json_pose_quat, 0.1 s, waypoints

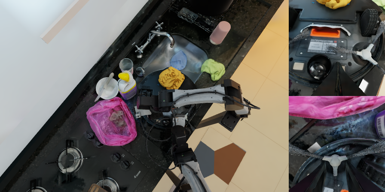R 373 53 227, 15 18 -97, 80 -60 1, 41. L 244 18 226, 44 -57 -70, -80 -60 -1, 0. Camera 297 198 1135, 16 -21 -96, -79 -61 0
{"right": {"position": [0.373, 0.053, 0.227], "rotation": [0.048, -0.888, -0.445, -0.109], "gripper": 0.041}, "left": {"position": [0.244, 0.018, 0.226], "rotation": [0.170, 0.825, -0.411, 0.350], "gripper": 0.000}}

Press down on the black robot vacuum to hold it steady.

{"right": {"position": [0.366, 0.047, 0.217], "rotation": [0.044, -0.892, -0.441, -0.091], "gripper": 0.040}, "left": {"position": [0.231, 0.030, 0.201], "rotation": [0.158, 0.841, -0.416, 0.308]}}
